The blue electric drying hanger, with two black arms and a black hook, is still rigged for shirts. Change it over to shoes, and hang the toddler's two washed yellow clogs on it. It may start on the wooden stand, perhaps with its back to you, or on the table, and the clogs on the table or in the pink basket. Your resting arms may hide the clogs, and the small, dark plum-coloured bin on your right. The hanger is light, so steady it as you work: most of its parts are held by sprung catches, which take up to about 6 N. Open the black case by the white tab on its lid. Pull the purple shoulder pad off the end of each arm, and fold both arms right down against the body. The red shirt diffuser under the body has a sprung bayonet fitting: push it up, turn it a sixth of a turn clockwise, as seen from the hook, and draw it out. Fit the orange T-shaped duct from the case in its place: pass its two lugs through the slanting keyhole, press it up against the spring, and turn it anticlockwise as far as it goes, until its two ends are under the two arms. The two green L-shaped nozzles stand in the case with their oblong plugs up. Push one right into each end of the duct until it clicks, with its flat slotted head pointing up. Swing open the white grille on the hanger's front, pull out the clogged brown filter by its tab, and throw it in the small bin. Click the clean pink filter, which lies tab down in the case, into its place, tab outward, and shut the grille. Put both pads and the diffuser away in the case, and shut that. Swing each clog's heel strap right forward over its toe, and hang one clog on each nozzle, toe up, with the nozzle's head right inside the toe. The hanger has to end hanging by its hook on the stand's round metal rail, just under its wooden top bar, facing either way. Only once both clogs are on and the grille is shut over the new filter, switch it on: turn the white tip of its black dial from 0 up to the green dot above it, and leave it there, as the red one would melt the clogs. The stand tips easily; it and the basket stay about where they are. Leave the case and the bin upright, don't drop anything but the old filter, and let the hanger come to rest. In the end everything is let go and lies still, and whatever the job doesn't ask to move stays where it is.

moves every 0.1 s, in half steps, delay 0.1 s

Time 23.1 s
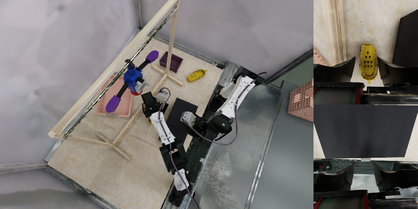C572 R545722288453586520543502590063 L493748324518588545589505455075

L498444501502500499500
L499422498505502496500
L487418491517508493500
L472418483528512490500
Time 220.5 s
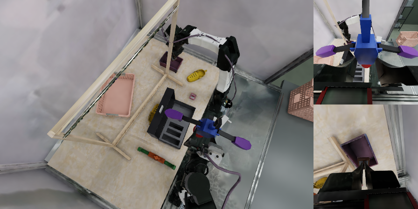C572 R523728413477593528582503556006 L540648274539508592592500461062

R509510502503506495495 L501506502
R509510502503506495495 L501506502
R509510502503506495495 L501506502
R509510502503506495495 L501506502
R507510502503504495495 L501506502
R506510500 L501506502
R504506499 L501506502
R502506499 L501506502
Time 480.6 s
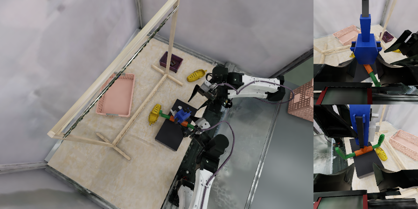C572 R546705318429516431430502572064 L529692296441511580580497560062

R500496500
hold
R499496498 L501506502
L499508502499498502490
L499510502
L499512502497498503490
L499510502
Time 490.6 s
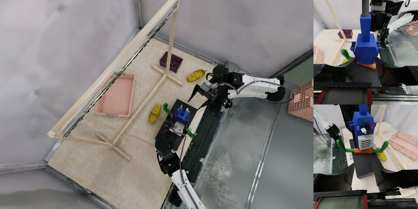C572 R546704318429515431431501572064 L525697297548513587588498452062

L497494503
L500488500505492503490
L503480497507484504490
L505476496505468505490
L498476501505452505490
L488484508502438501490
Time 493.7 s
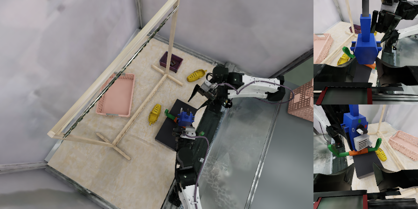C572 R546704318429515431431501572064 L530697292521515597598496479062

L492668463432538465490
L495648472441538464490
L492632479447538467490
L492616486452538469490
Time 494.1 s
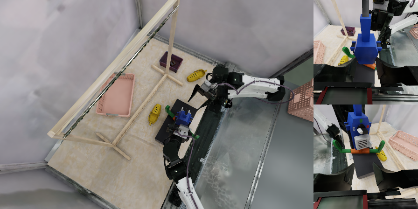C572 R546704318429515431431501572064 L527697294543514589590496457062

L495616483453526471490
L501614479451514472490
L502590483462506481490
L498568492474502486490
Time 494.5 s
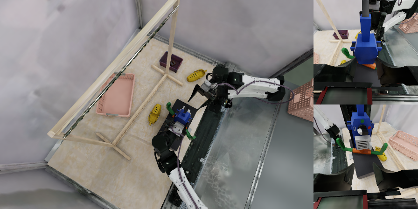C572 R546704318429515431431501572064 L526697296556513582583497444062

L495544497483500492490
L494524502493500496490
L493508504500502500490
L494490508507504504490
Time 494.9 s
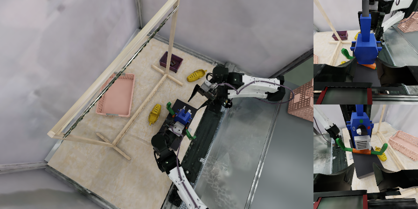C572 R546704318429515431431501572064 L526697296558513581581498442062

L494488508507504504490
L492486508505502503490
L492488508
L490488509
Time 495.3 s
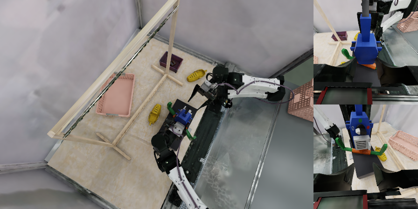C572 R546704318429515431431501572064 L526697296559512580581499441062

L490488509
L490488509
L490488509
L490488509
L490488509
L491490506
L493494504
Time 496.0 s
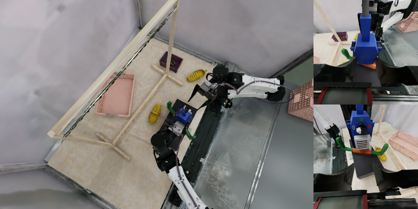C572 R546704318429515431431501572064 L526696297559512580580500441062

L494498502
L496500501
L496498499
L496498499
L496498499
L496498501
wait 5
R498490507499508496473
R495478512498516494473
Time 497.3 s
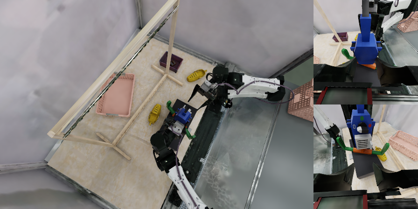C572 R546704318429515432431501572057 L526696297559512580581500441062

R486454531498536484479
R476436550496554478500
R440440583504558478500
R405460607513556480500
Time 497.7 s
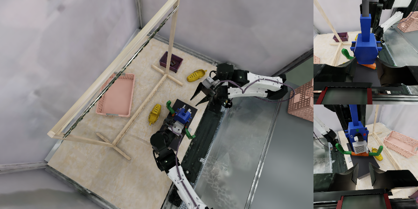C572 R544692321420516443442501582037 L525696297559511580581500441062

R382522599514530484500
R376568579516504491500
R403578533510478508500
R426562493504462524500
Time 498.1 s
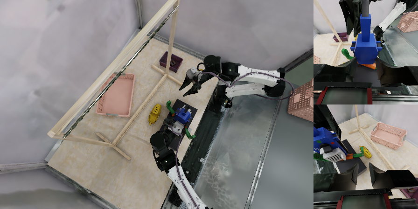C572 R527698334416530455455506589037 L525696297559511580581500441062

R458534460496460532500
R475514447491462534500
R489500451491470527500
R497494457491476521500
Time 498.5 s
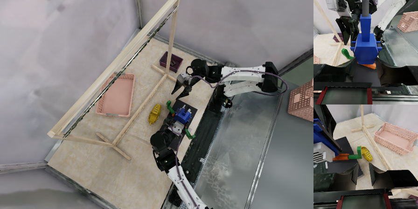C572 R520707331422524443442504581037 L525696297559511580581501441062

R501494473494484514500
R504498482496490507500
R505504488497494503500
R506510490496496499500
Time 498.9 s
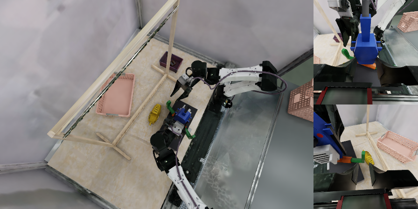C572 R519705328424516437436501577037 L525696297559511580581501441062

R503508495
R502506499498498501500
R504508499
R504506499
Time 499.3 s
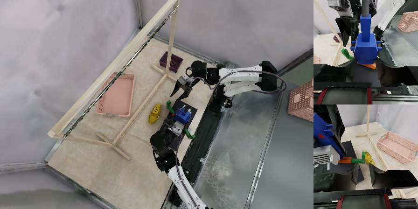C572 R519705328424516437436501577037 L525696297559511580581501441062

R503506497
R503506497
R504506499
R504506499
R504506499
R503506497
R504506499
R504506499
R504506499
R503506497
R504506499
R501512496498500499500
R498516494
R486508487
R477502484498502501500
R468502482
R465496485499506502500
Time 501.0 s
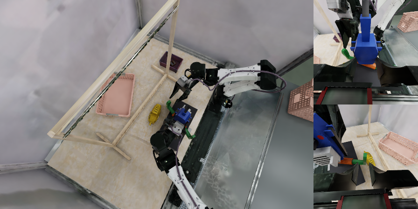C572 R517706324426517435434502575037 L525696297559511580581501441062

R464490489499508504500
R467486492500508506500
R469484494500508506500
R470484496500508506500
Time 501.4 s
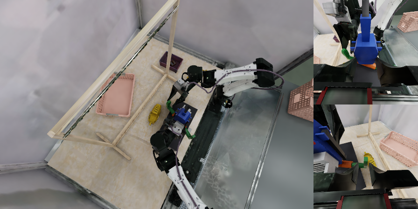C572 R514707321426517436435502576037 L525696297559511580581501441062

R477486500500506506500
R480486501500506506500
R482488501500506506500
R484486500498504507500
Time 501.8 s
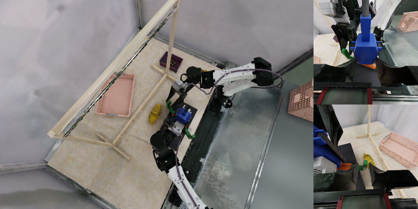C572 R512707321425517436436502577037 L525696297559511580581501441062

R486488502497504505500
R488486503499504504500
R489486505499504504500
R493490504
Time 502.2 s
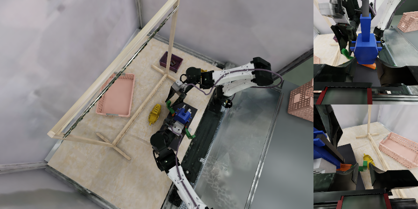C572 R512707320425517436436502577037 L525696297559511580581501441062

R497496503
R499498504
R499498502
R499498502
R499498504
R499498502
hold
R499498502
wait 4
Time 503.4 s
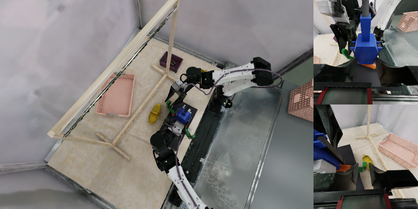C572 R511706321424515437436501577037 L525696297559511580581501441062

R502504501
R502506501
R502504501
hold
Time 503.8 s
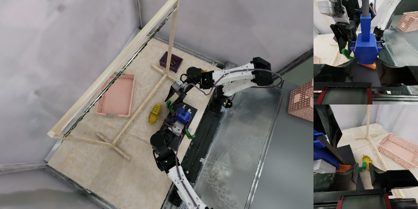C572 R511706321424515437437501577037 L525696297559511580581501441062

hold
hold
R502504501499498498494
R502502501499498498494
R502502501499500498489
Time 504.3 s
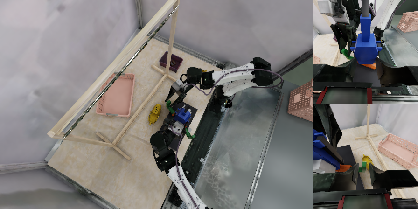C572 R511706321424515437437501577032 L525696297559511580581501441062

R502502499501500498489
R502502499501500498489
R501502502501500498489
R501502502499500498489
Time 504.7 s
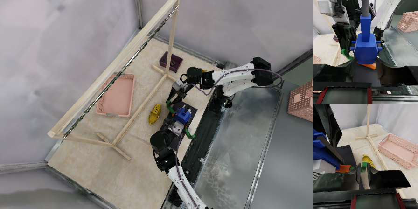C572 R511706321424515437437501577018 L525696297559511580581501441062

R501502502499500498490
R502502499499498498493
R502502499501498498495
R502502499501498498495
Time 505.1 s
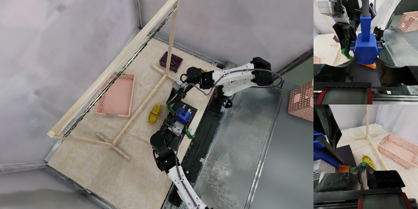C572 R511706321423515438437501578013 L525696297559511580581501441062

R498498501502496499504
R496494499502492501500
R492496494502486501500
R488498487502478499500
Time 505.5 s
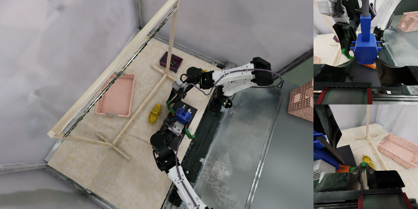C572 R511706321423515437437501578013 L525696297559511580581501441062

R482496480502470499500
R481496476502464499500
R483494476502462501500
R487496476502460501500
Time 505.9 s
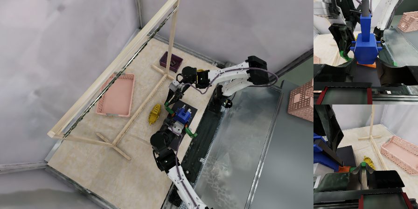C572 R508706318430515430429502571012 L525696297559511580581501441062

R493496483502470501500
R498498484502472499500
R500498485502474499500
R497496482502472499500
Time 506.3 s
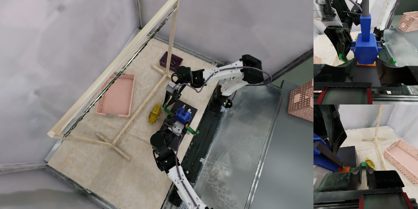C572 R506706316439515422421501562012 L525696297559511580581501441062

R498498484500474500500
R500498484500476500500
R500498484500476500500
R501498487500480500500
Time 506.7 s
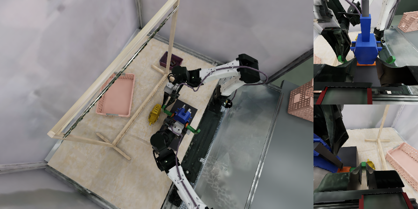C572 R505706314446515417416501555012 L525695297558511580581501441062

R502498491500484500500
R505498495500488500500 L503502497
R507498494500488500500 L503502497
R507498496500490500500 L503502497
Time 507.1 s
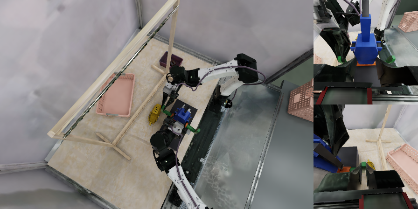C572 R504706314448515416415501553012 L525695297558511581581502442062

R506500498499490498500 L503502497
R506500498499490498500 L503502497
R507500496499490498500 L503502497
R507500496499490498500 L503502497
R507500496499490498500 L503502497
R507500496499490498500 L503502497
R507500496499490498500 L503502497
R507500496499490498500 L503502497
R507500496499490498500
R507500496499492498500
R507500496498494499500
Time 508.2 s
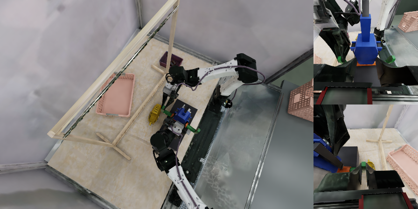C572 R504706313450516415414500551012 L525695297558511581581502441062

R506502498
R506500498
R506500498
R504500499
R504500499
R504500499
R504500499
R504500499
R504500499
hold
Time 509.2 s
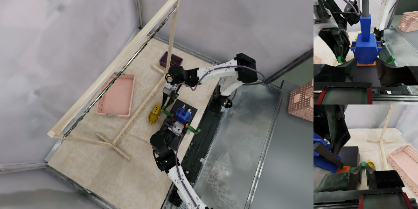C572 R505706313451516414413501550012 L525696297559511580581501441062

hold
hold
R502498499500498500532
R502498499500500500532
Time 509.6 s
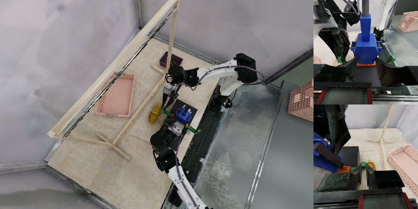C572 R505706313452515413413501548018 L525696297559511580580501441062

R498500501500502500526
R493504504502506499500
R491504505504508499500 L497498503
R489506507504510501500 L497498503
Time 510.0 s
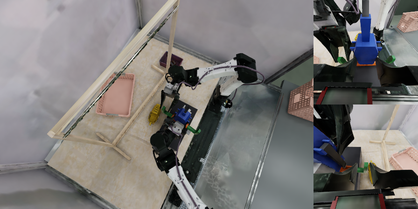C572 R507705312455514412411502545044 L525696296559512580580500441062

R488506508504510501500 L497498503
R488506508504510499500 L497496503
R488506508504510499500 L497496503
R497506519504510499500 L497498503
R507506533504510499500 L499496502
